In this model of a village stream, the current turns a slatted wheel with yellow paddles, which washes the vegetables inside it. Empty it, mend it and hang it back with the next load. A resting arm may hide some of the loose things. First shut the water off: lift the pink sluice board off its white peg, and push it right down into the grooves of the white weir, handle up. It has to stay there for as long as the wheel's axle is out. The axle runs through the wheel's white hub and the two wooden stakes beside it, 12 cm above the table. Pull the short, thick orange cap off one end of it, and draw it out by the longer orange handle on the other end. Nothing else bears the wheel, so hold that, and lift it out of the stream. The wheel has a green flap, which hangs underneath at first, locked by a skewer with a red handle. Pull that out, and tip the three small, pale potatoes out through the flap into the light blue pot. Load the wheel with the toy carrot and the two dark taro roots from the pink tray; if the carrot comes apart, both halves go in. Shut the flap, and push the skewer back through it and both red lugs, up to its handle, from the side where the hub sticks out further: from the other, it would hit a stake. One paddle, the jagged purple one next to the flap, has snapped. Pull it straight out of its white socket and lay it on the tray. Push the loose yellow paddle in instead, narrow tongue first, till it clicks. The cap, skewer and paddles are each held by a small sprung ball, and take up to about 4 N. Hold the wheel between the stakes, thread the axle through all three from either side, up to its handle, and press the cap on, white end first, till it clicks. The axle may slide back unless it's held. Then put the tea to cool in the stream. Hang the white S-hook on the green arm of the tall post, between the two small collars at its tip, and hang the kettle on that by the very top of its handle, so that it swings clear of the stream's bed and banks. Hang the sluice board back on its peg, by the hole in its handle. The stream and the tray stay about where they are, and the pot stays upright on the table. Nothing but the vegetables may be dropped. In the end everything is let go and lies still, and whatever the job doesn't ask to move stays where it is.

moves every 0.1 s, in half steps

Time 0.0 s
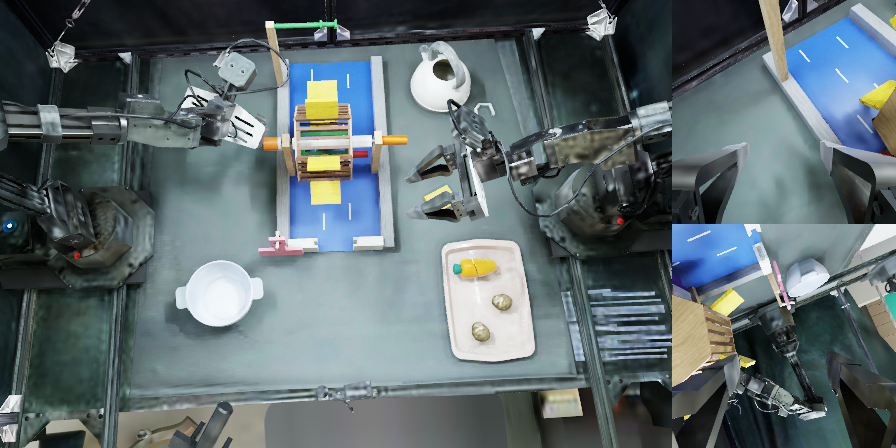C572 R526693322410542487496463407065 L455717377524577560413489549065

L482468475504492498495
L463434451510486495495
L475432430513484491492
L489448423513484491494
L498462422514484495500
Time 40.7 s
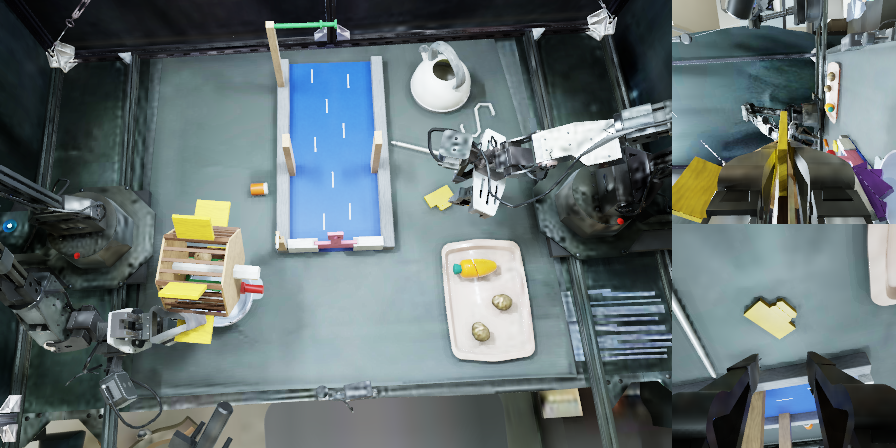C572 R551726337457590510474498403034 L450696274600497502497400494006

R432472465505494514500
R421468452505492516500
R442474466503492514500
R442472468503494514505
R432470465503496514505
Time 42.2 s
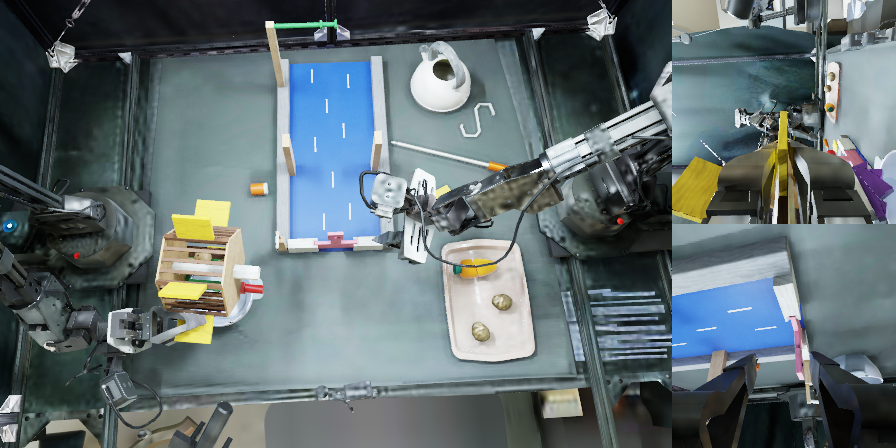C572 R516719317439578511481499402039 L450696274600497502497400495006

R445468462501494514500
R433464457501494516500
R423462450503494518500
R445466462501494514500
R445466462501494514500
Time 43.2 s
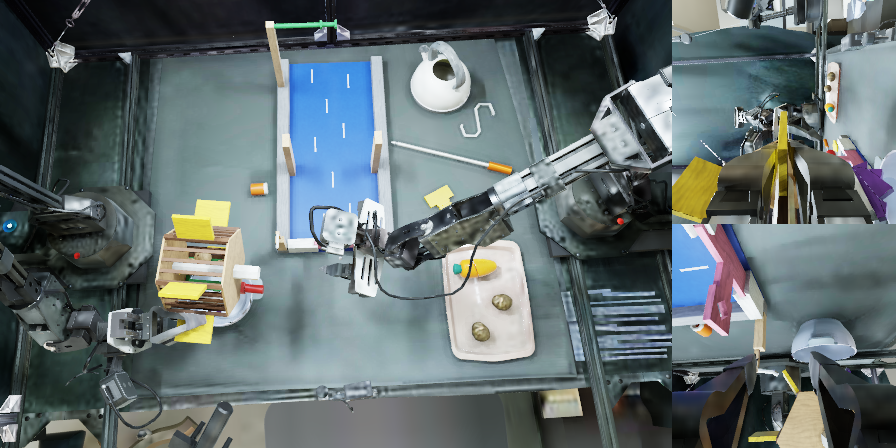C572 R491715303428569510487500401039 L450696274600497502497400495006

R423458450501494518500
R447460460499496514500
R447458462499496516500
R435456455501496516500
R427454451501494518500
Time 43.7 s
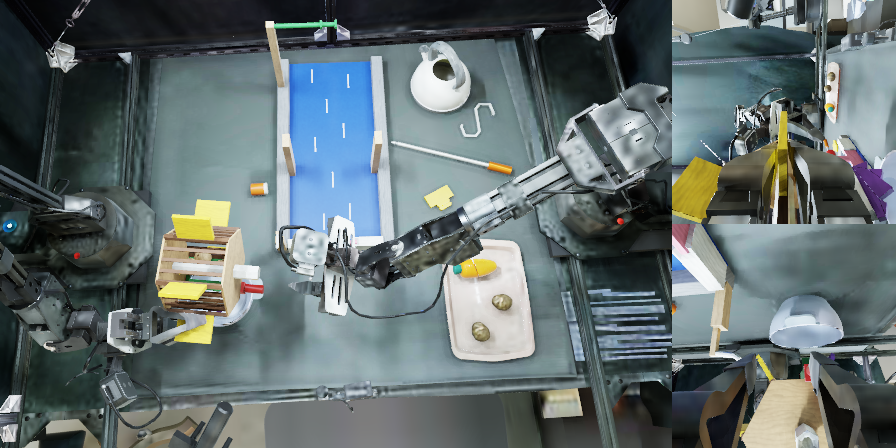C572 R478714296424564509489500401039 L450696274600497502497400495006

R449456460501494516500
R454466473501496512500
R451472478499496512500
R453474485499498510500
R463470489499498510500
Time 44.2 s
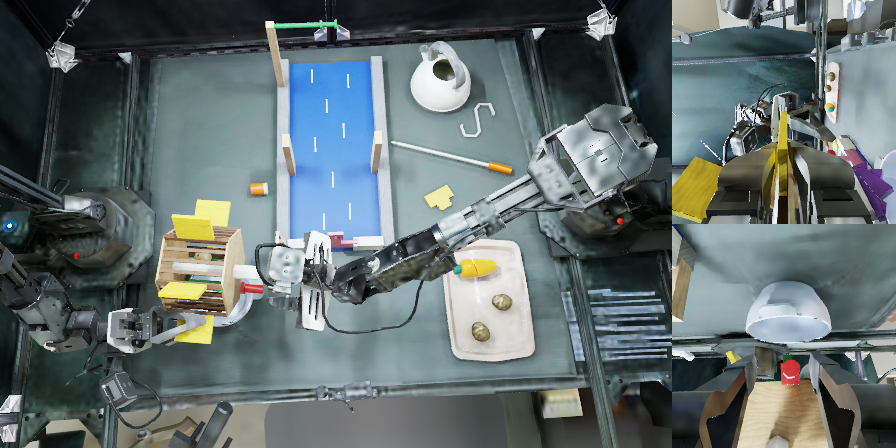C572 R469716291422562507491500400039 L450696274600497502497400495006

R468468494499498510500
R470468498499500510500
R472470502499500508500
R474466504499500508500
R476466504497500508500
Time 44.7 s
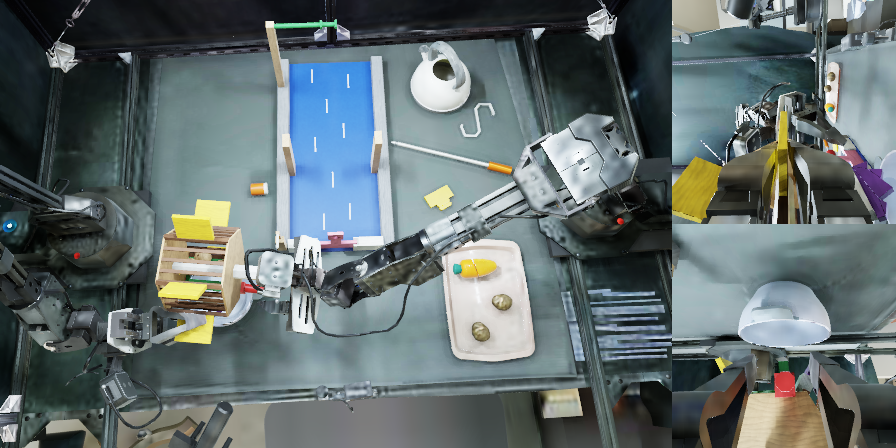C572 R465719290422562507492501400039 L450696274600497502497400495006

R474464502497500510500
R474464502499500510500
R478460502499500510500
R484458503499500508500
R488454501499500508500
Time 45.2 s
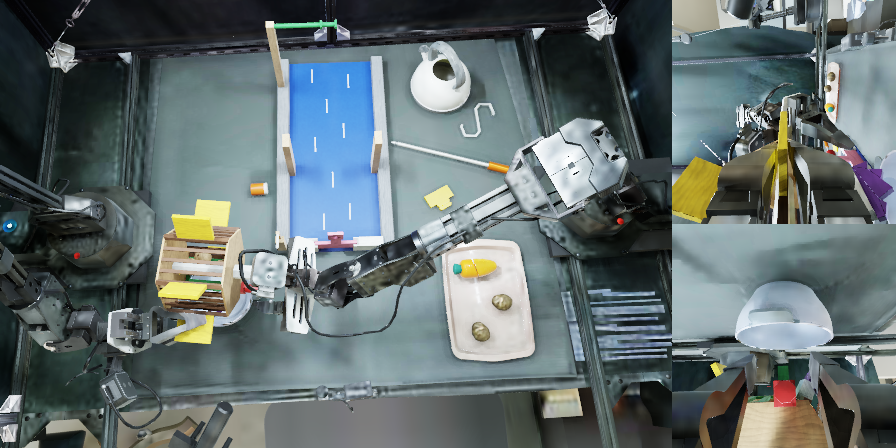C572 R463721290422562507492501400039 L450696274600497502497400495006

R488454503497500510500
R488456503497500510500
R490456503499500508500
R492460501497502508500
R494464500498500506500
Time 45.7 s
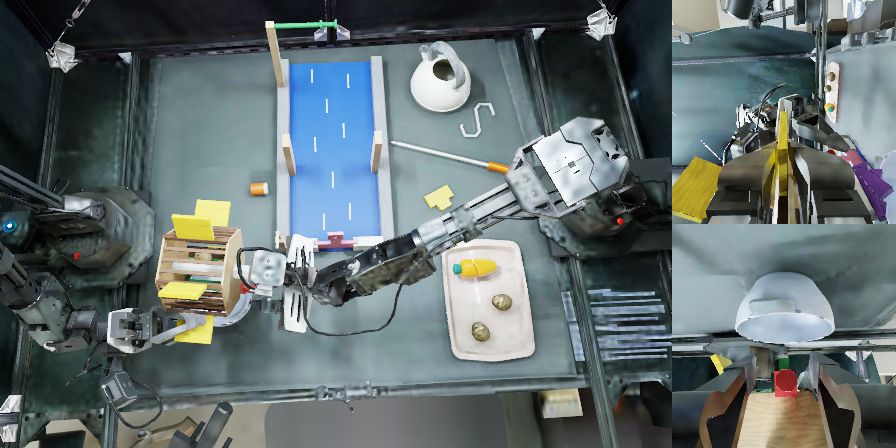C572 R462719290421561507492500400039 L450696274600497502497400495006

R496474500
R498482500
R498492502
R500496500
hold
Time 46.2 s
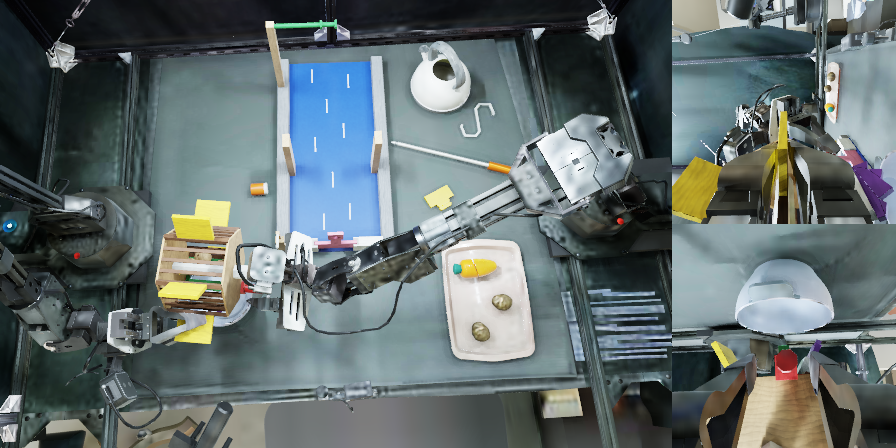C572 R461716290420559506492499400039 L450696274600497502497400495006

hold
hold
hold
R500500494500500502495
R499500492500500500495
R501502492500500500495
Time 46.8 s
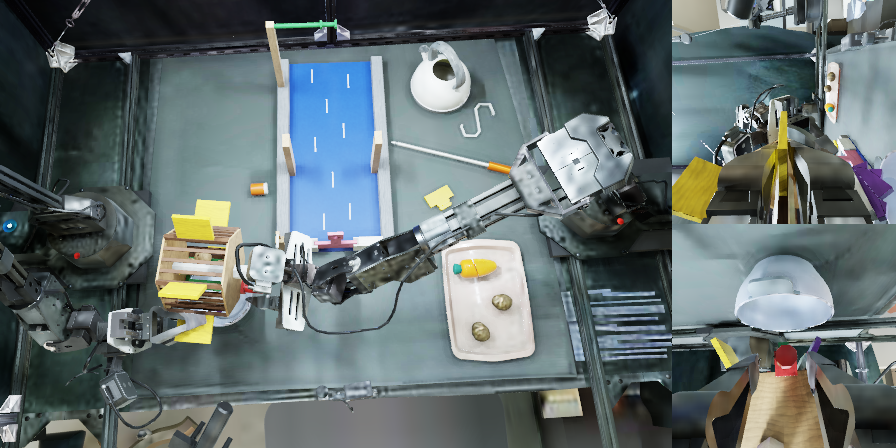C572 R461715290419559506492499400034 L450696274600497502497400495006

R502506494500500500495
R502508496500500498495
R502508494500500498495
R502508494500500498495
R502508494502500498495
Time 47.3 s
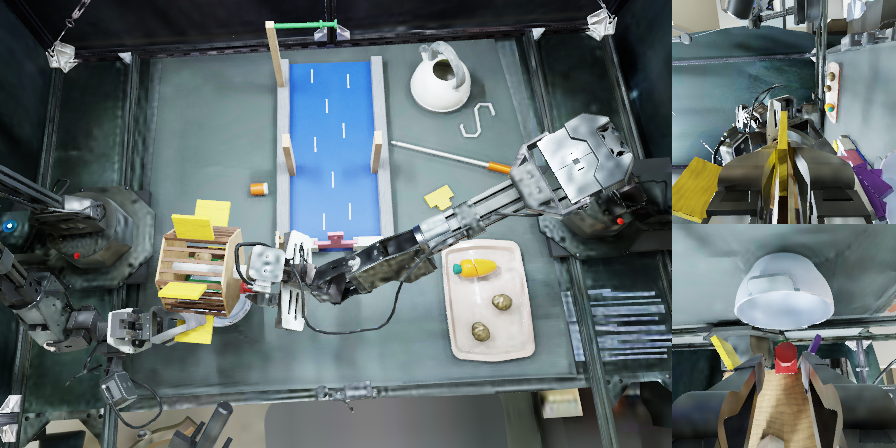C572 R461714290419558507491499400025 L450696274600497502497400495006

R502506496500500500495
R502510494500500498495
R502510494500500498495
R502508494500500498495
R502508496500498500495
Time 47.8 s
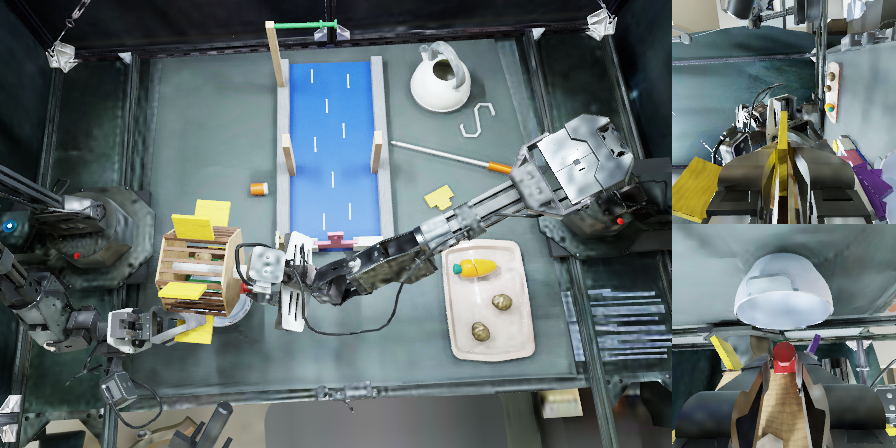C572 R461714290419558507491499400017 L450696274600497502497400495006

R500506496500500500495
R502508500502500498495
R502508502500500498495
R502506500500500498495
R502508500500500498495
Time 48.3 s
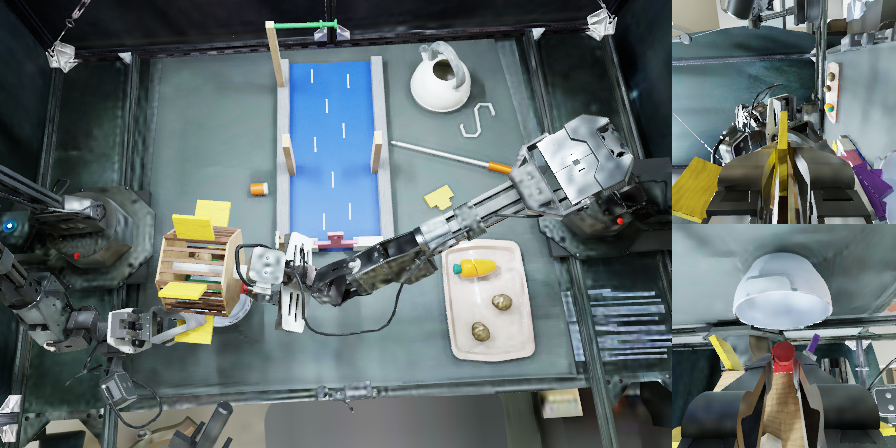C572 R461714290419558507491499400013 L450696274600497502497400495006

R512508499500500498508
R522504498
R530504498
R536504497
R538504497
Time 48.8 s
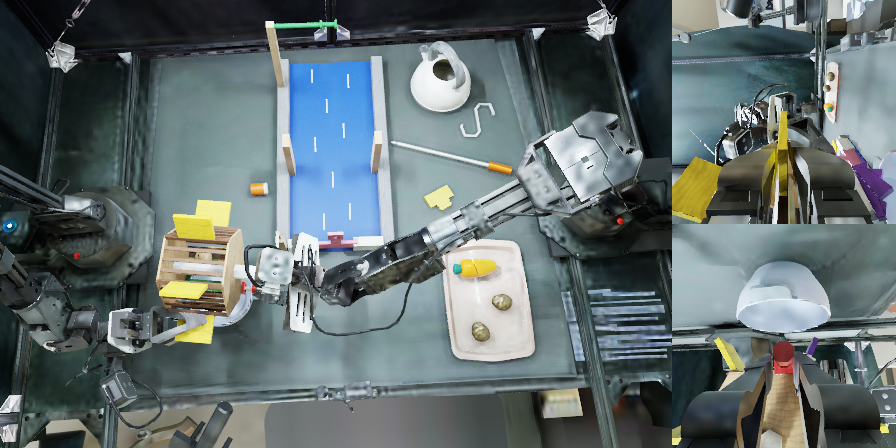C572 R465715290419558507491499400014 L450696274600497502497400495006

R538502497
R538502495
R538502497
R528502496
R526500496
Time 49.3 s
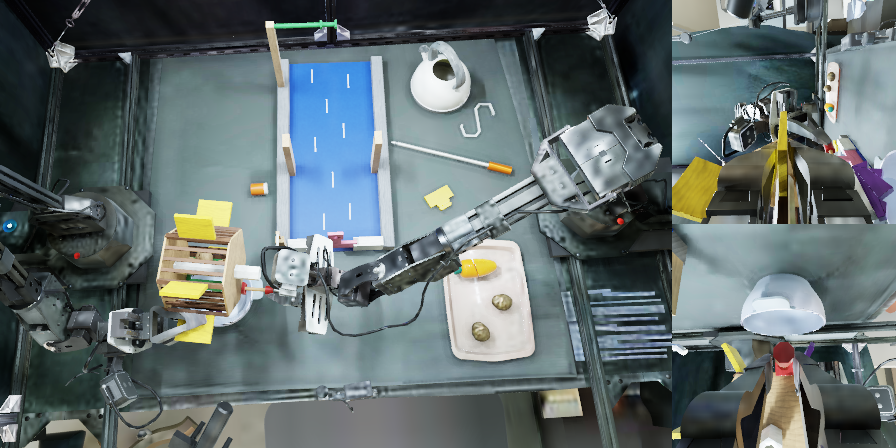C572 R470715289419558507491499400014 L450696274600497502497400495006

R528500496
R528502496
R528502496
R528502496
R528500496
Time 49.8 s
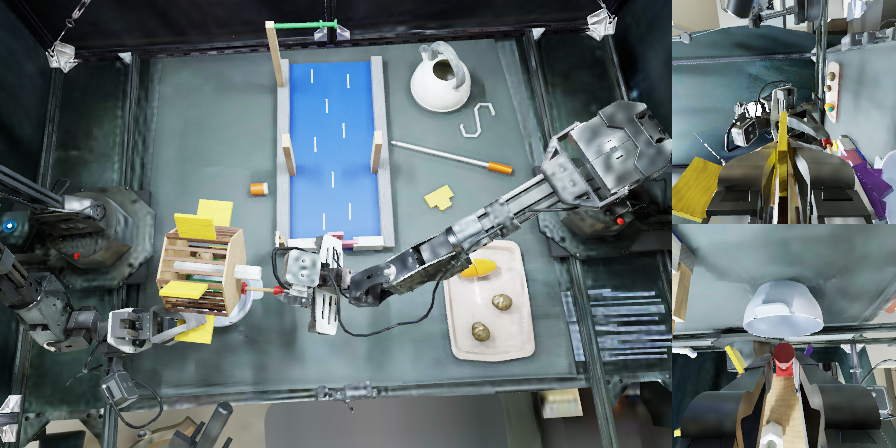C572 R474715289419558507491499400014 L450696274600497502497400495006

R524502498
R516498497
R514502497
R512502497
R512502497
R512502497
R510502499
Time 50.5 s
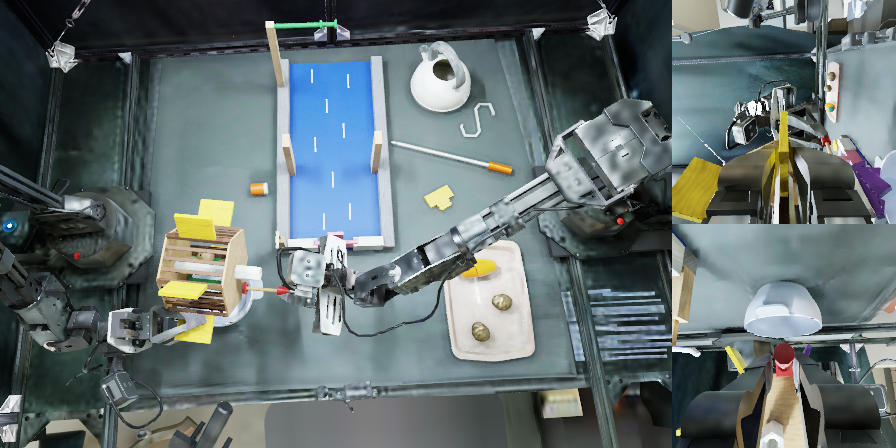C572 R475714289419558507491499400014 L450696274600496503497400495006

R510502499
R510502497
R508502497
R508504497
R506502498
R506502498
R506502498
R506502498
R506502496
R506500496
R506502496
R506502496
R506502498
R506502498
R506502498
R506502498
R504502498
R504502498
R504500496
R502498494
R509498493
R514502495
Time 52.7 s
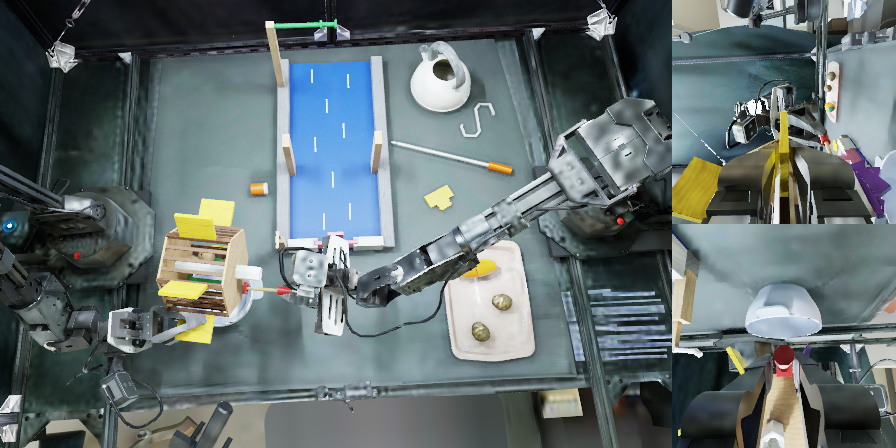C572 R476714289419558507491499400014 L450696274600496503497400495006

R521498493
R525500492
R523502492
R523506494
R523506494500500498508
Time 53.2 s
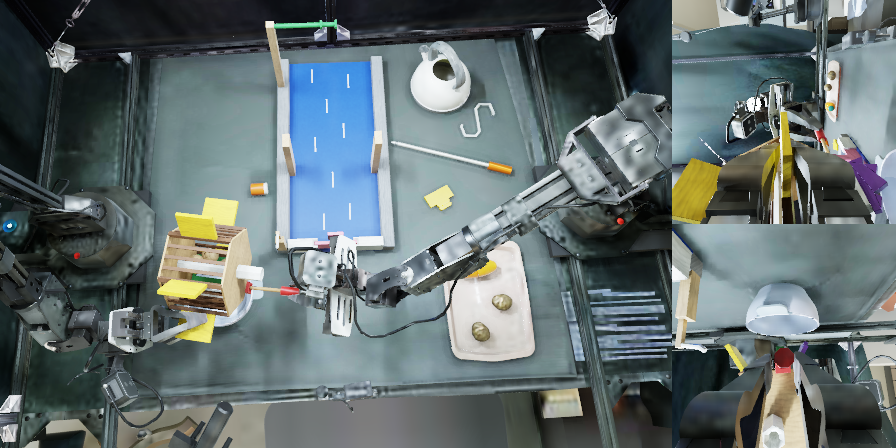C572 R479713288419558507491499400014 L450696274600496503497400495006

R525508492
R522508496
R510500501
R502498504
R500496504
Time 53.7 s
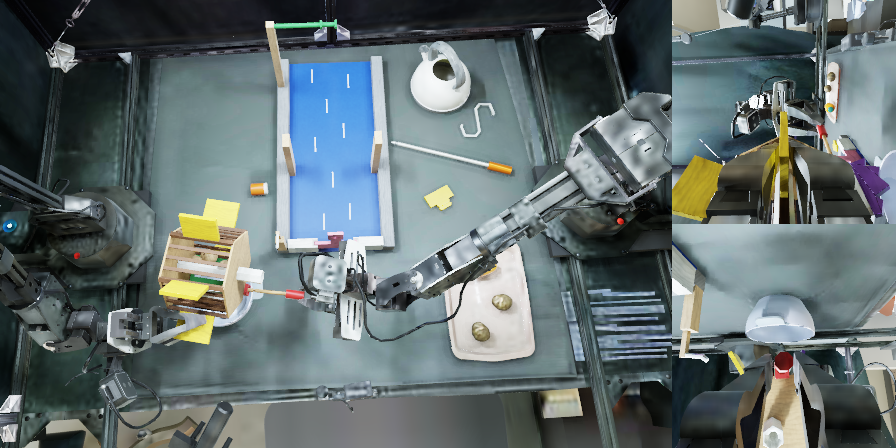C572 R483715287419559507491499400014 L450696274600497502497400495006

R500496502
R498496504
R498496504
R498498504
R498498504
R498496504
R498498504
R498498504
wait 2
R500498502500500500490
hold
R500500502500500500488
R498498502500500502488
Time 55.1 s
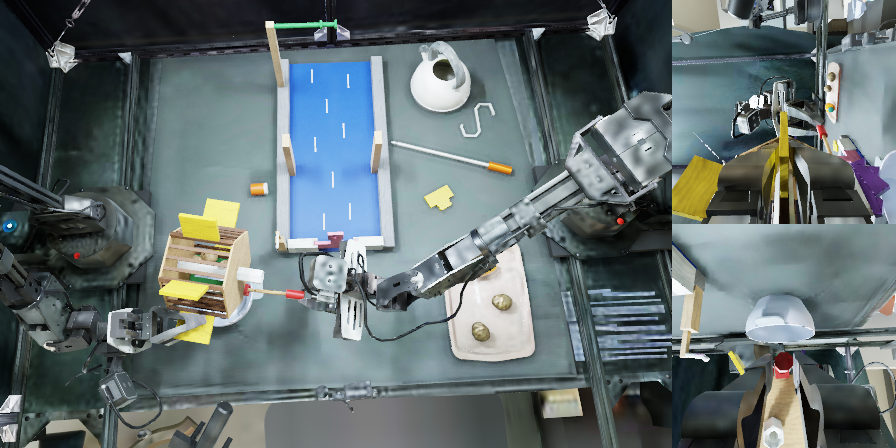C572 R483715287419559507491499400013 L450696274600496502497400495006

R498498502500500502488
R514498499
R530498496
R553500494
R569506487 L496502498
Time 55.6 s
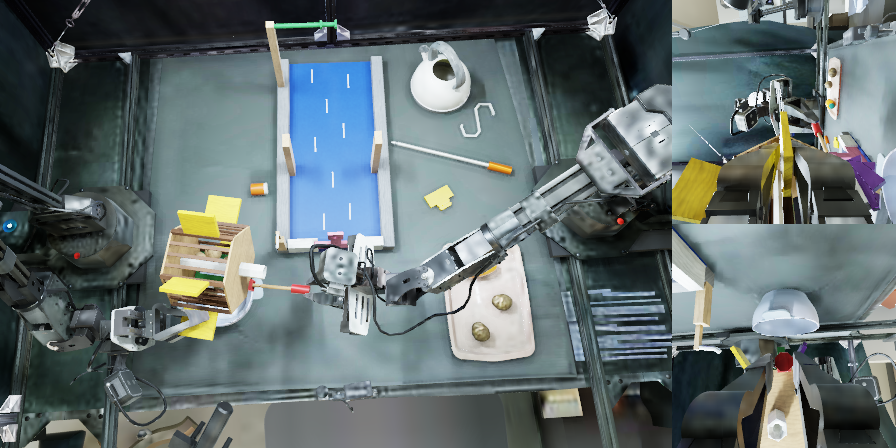C572 R485712289418557507490498401013 L451696275600496504497400494007

R588516478504496496490 L493502491
R602532471507494492490 L489502485500506500493
R586542470507494488490 L483500479500510500493
R500500500500500500490 L500500500500500500493
R500500500500500500490 L500500500
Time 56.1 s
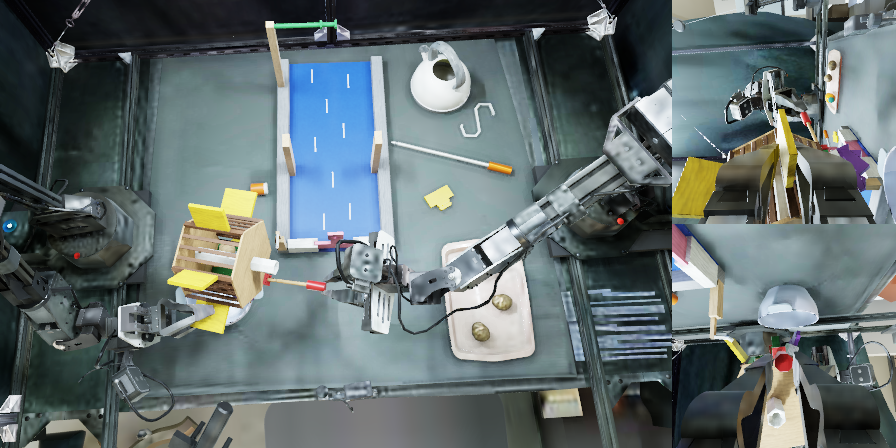C572 R492708289416554508488497401013 L453696278600497508497400494008

R486514503 L498500496
R490512501
R492512501 L498500496
R492512499 L498500496
R494508500
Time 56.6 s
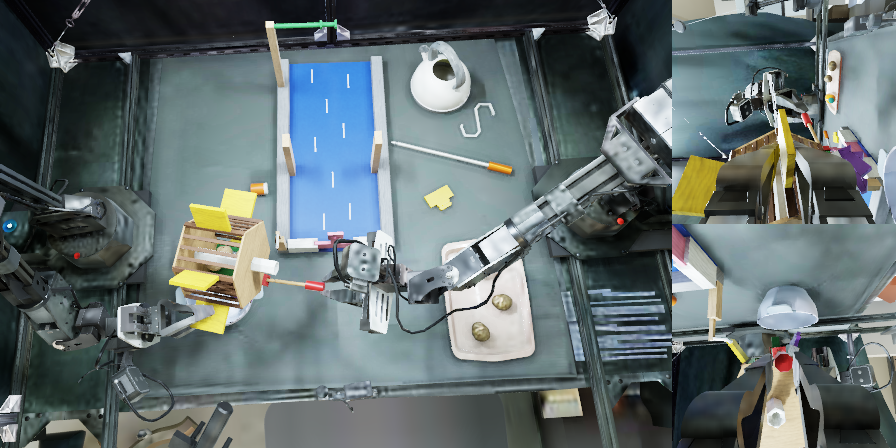C572 R492708289417555508489497401013 L453696277600497508497400494008

R498502500 L498500496
R502498500500500500490
hold
hold
hold
hold
hold
hold
L500500500
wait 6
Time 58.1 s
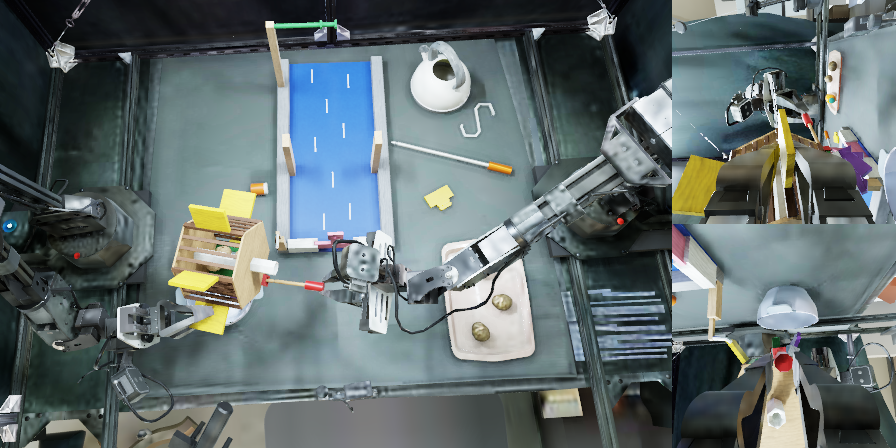C572 R492708289417555508489497401013 L452696277600496508497400494007

R500500502500500500518
R500500500500500500518
R500502500500500500514
R500504498 L504498506500496498494
R500504498 L503498508500496498494
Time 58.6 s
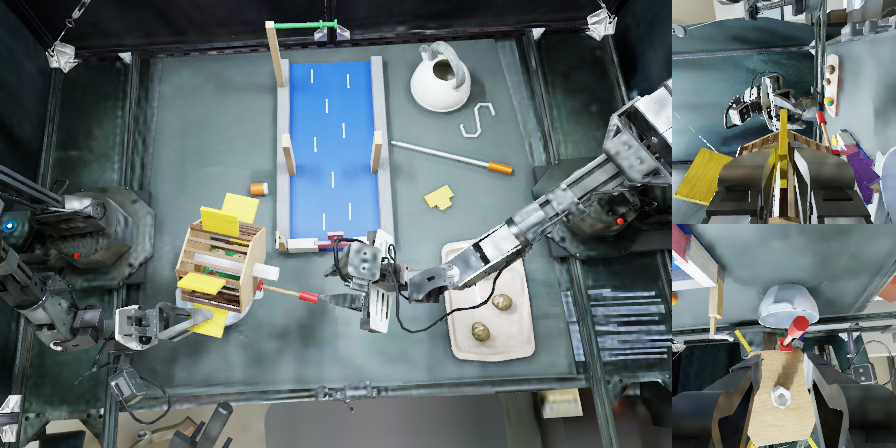C572 R492707289416554508488497401030 L452696276600497506497400494006

R500506498 L503498508500496498494
R500504498 L504498506
R516498495 L504500506
R534492494
R524488500501492492500 L500500500498488504494
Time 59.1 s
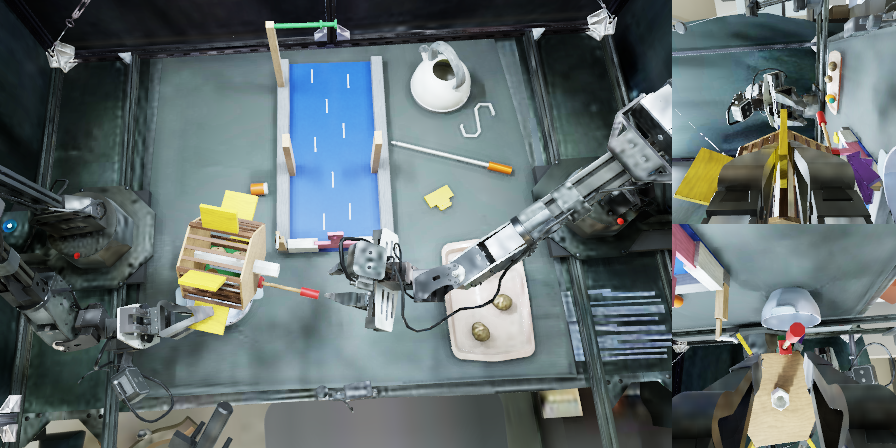C572 R495707290417556508489498401030 L452696277600497509497400494006

R504488504501484486500 L500498496493478508494
R485492515501482482505 L500496494491474509494
R470488526497486484505 L501496492491472509494
R464482525497486484500 L501498492491472509494
R463484519495484484500 L500498496491470511494
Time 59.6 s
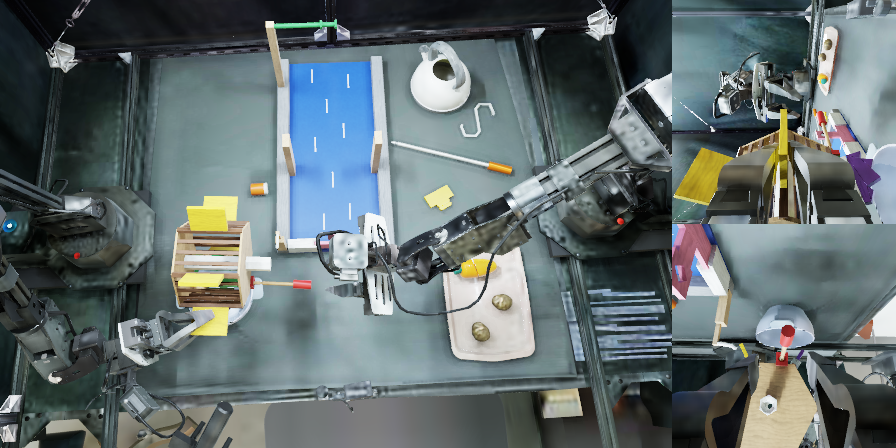C572 R493708294427568499505503400035 L453696276596504529504400501006

R463488519495486484500 L500498494491470511494
R463492517493486483500 L500498494491470511494
R473492510495492490500 L500496494494480506494
R475494510495494490500 L500496496494484506494
R473492506497492490500 L500496494496484506494
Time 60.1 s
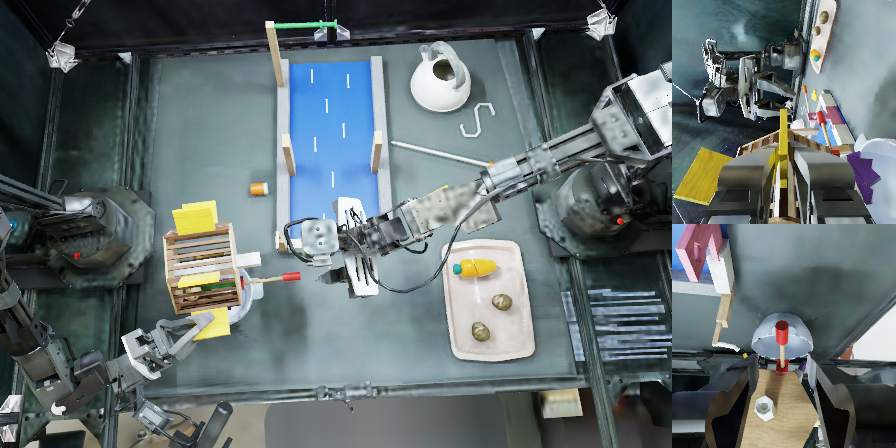C572 R489708297435576492515502401035 L453695276589511544509401507006

R473492508497492490500 L502496494496482506494
R477492508496496494500 L502496496496488504494
R479492509498496496500 L502498496
R479492507498494496500 L502498496
R477492508498492494500 L502496496
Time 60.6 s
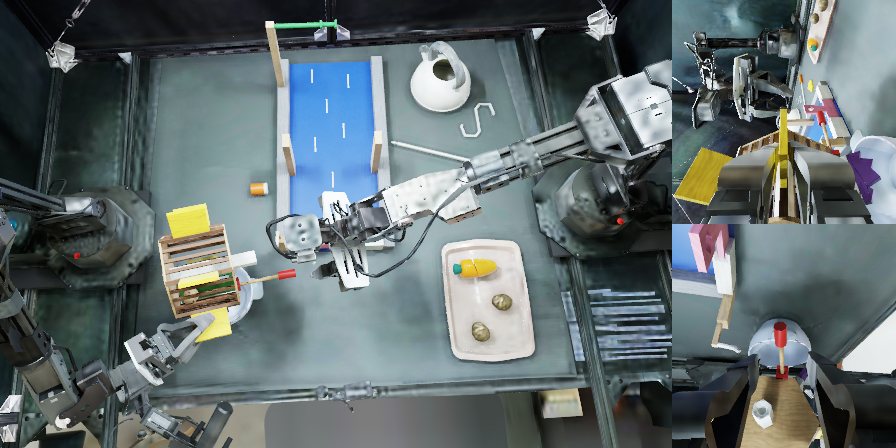C572 R487708299442581488521501402035 L453695276584515551511401510006

R477490512498492494500 L502496496
R479490509498494496500 L502496498
R484490503 L500498498
R486488499
R486490497
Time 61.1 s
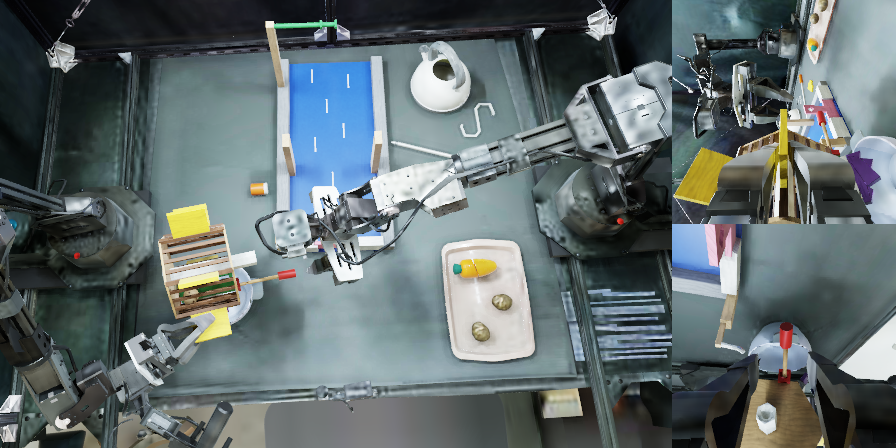C572 R485708300447583486525500403035 L453695276584515551511401510006

R488490497
R490490499
R494494502
R496496500
hold
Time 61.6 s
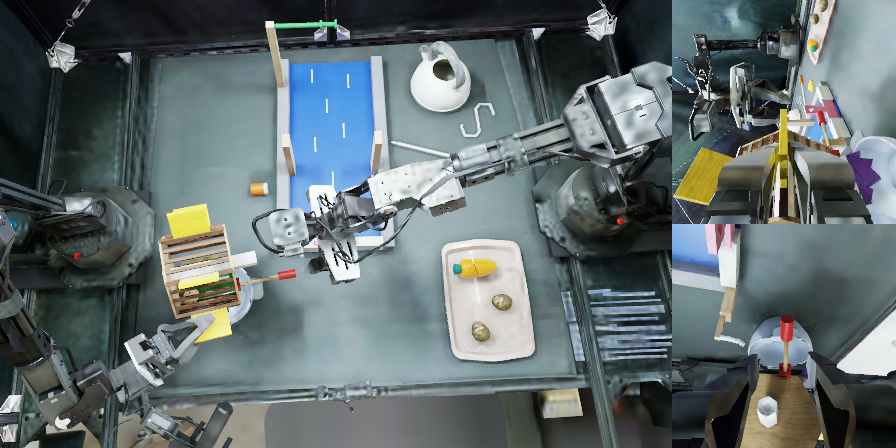C572 R484707300446583485525499403035 L453695276585515551511401510006

hold
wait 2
L500498500505500492494
L502496500509498485494
L500498502511498481494
L500502502509498487494
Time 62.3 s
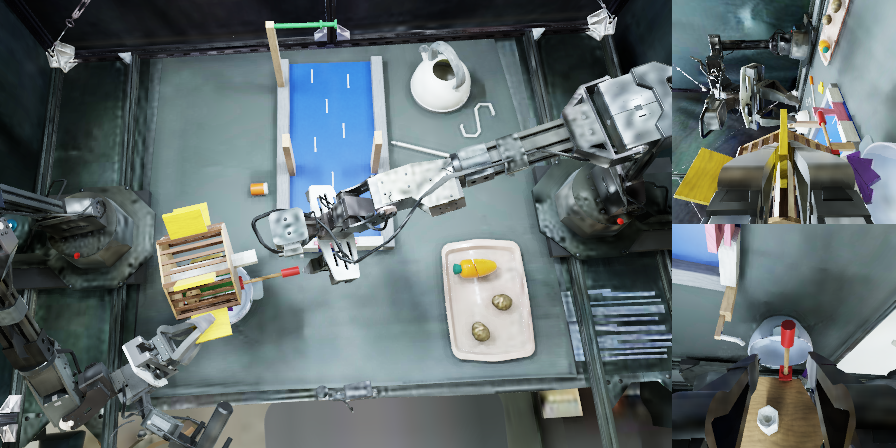C572 R484707300446583485525499403035 L453694275585507552503400507006

L498504502506500494494
L498504504
L498506504
L498506504
L498506504
L498506504
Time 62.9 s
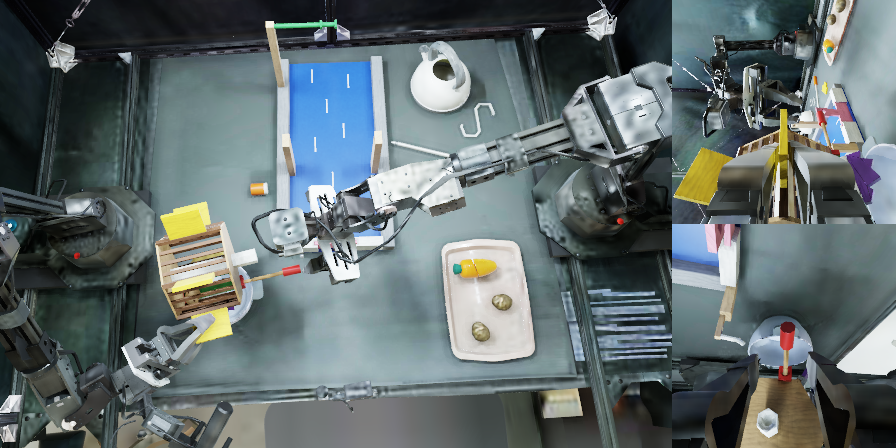C572 R484707300446583485525499403035 L453694275585505552502400506006

L498504502
hold
hold
hold
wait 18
R490512495500502502500
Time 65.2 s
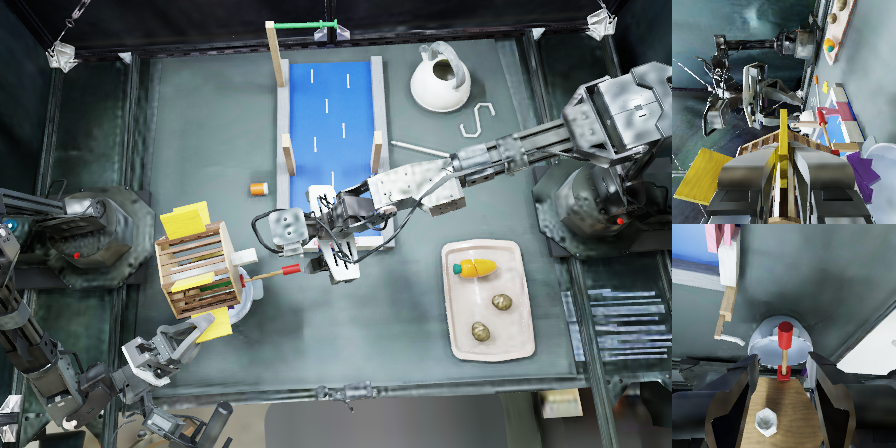C572 R484707300445582485525499403035 L453694276585504552501400505006

R482526495
R477536490500504504500
R475536484
R475536480498502504496
R479532480498502504500
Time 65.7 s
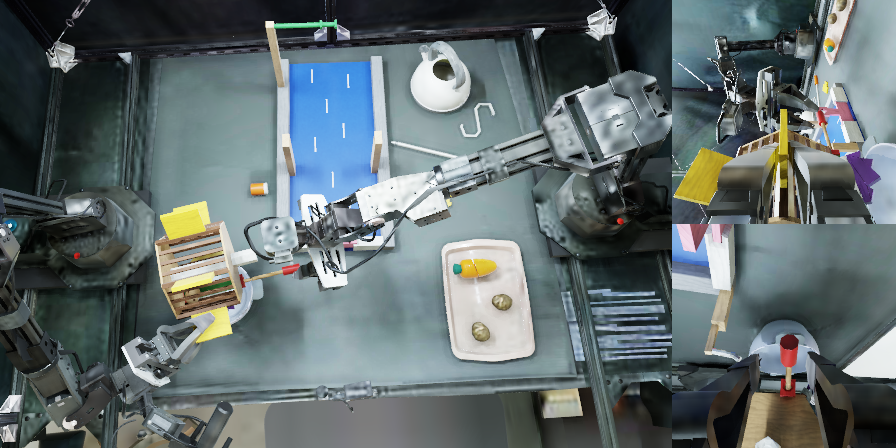C572 R479714300444582487523500403034 L453694276585504552501400505006

R485522483
R491508487
R497502490
R499498490
R499498490
R499500492500500500495
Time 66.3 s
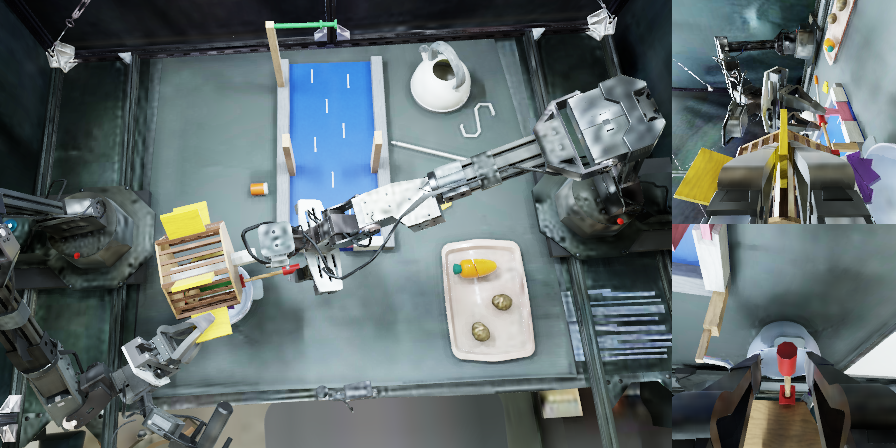C572 R477717299443581487522500402031 L453694276585504552501400505006

R499500492500500500495
R500498494500500500495
R502500496500500500495
R500498498500500500495
R500500500500500500495
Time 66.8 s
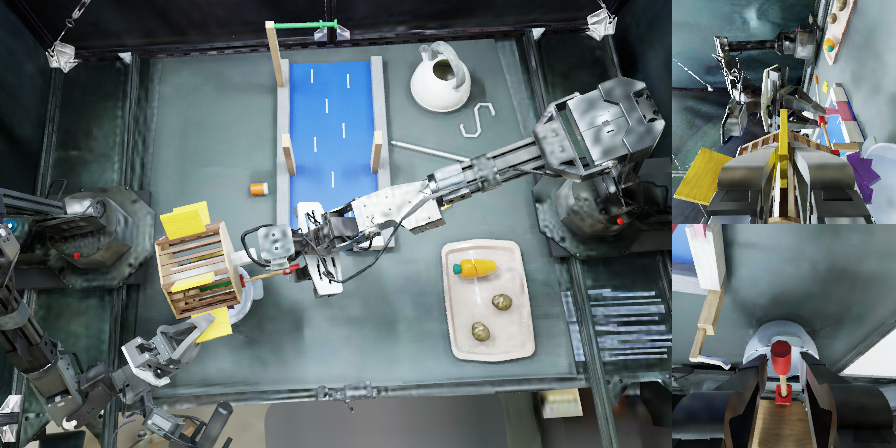C572 R477717298443581487522500402022 L453694276585504552501400505006

R500498500500500500495
R500498500500500500495
R500500500500500500495
R500502500500500500495
R500498500500500502495
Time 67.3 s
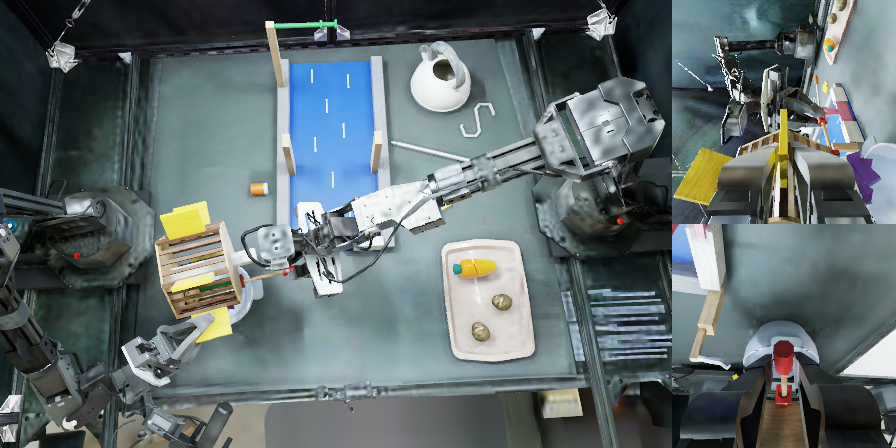C572 R477717298443581487522500402014 L453694276585504552501400505006

R500502500500500500495
R500500500500500500495
R502502500500500500495
R510502503500500500509
R518502505
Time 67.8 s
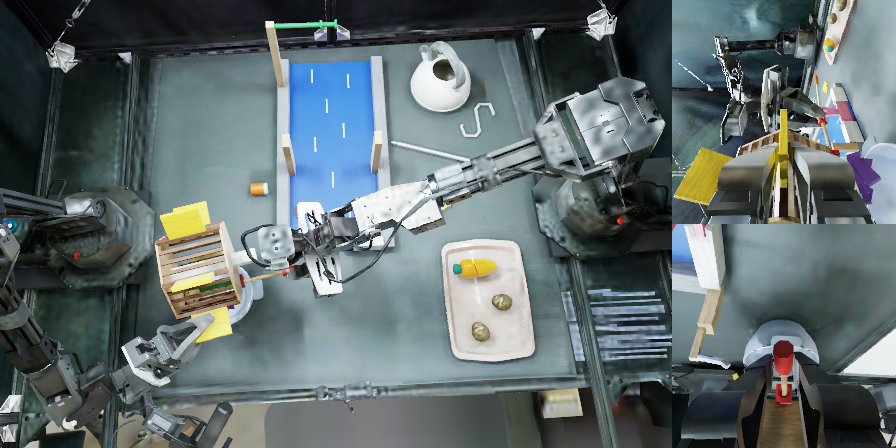C572 R477717298442580487522500402013 L453694276585504552501400505006

R522498506
R524498508
R520496505
R522496508
R522496508
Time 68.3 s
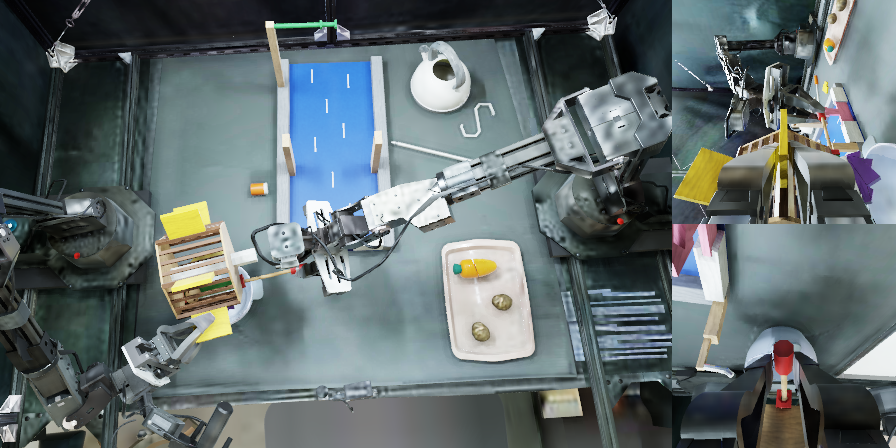C572 R481717299442581487522500402014 L453694276585504552501400505006

R520494507
R514494505
R510496505
R506496504
R506496502
R506496504
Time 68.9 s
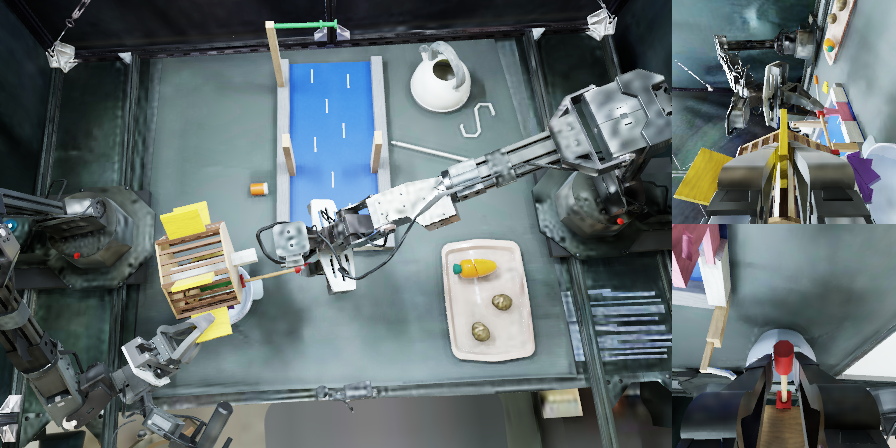C572 R483717299442581487522500402014 L453694276585504552501400505006

R504496502
R504496502
R502498502
hold
hold
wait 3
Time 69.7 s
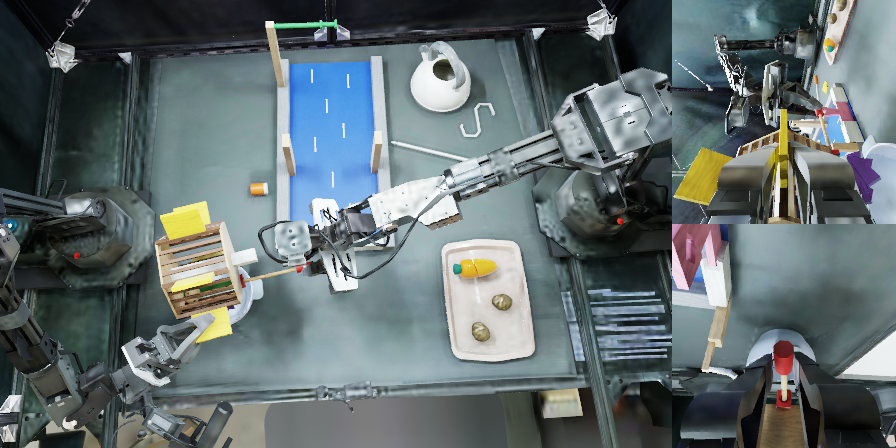C572 R483717299442581487522500402014 L453694276585504552501400505006

R500500500500500500490
hold
R500500500500500500488
R500500502500500500488
R500500500500500500488
R510500503
R520500505
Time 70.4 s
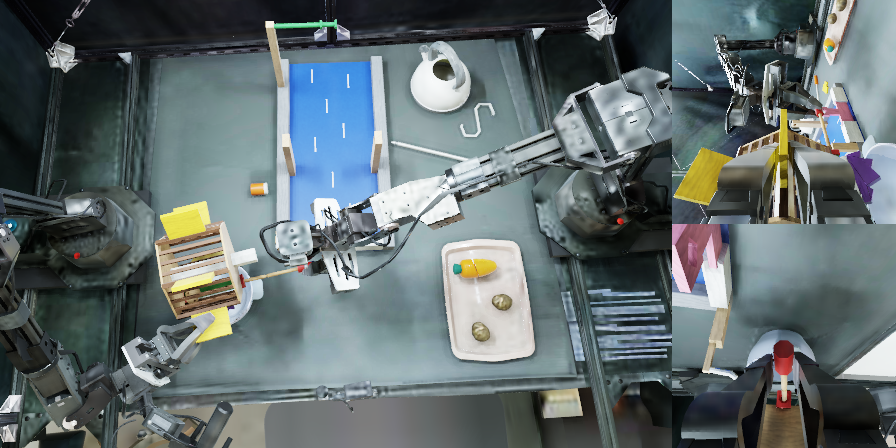C572 R484717299442581487522500402013 L453694276585504552501400505006

R529502508
R535502509
R551506512
R567508511
R574524499500502496490
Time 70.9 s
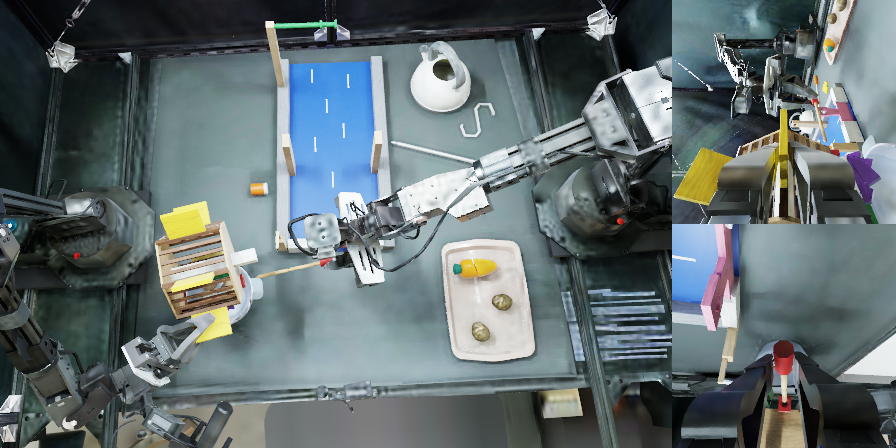C572 R495717302442580487521500402013 L453694276585504552501400505006

R574534481
R574544469500502494490
R575544465502502494490
R572544469502502494490
R574548471504500494490
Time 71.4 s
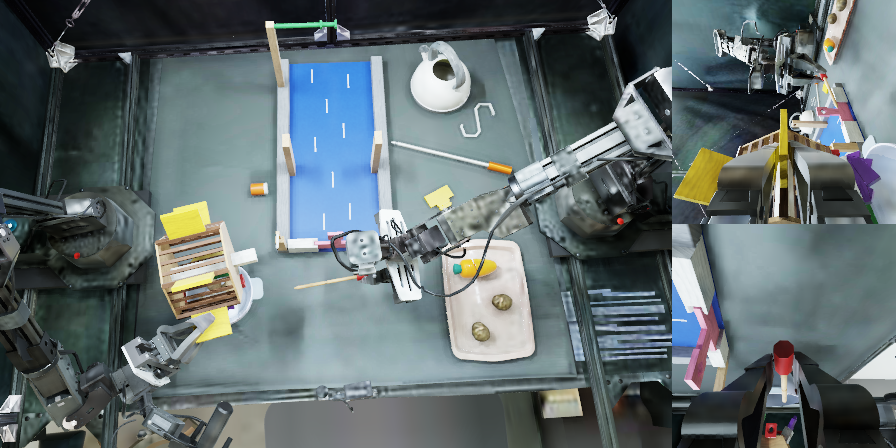C572 R510723296443582489517499401013 L453694276585504552501400505006

R549534481504498496490
R549536481504498494490 L500494502492502497494
R560542480502500494490 L498488506482502495494
R572548475503500492490 L495482508477502490494
R552536480504498494490 L498480504479502490494
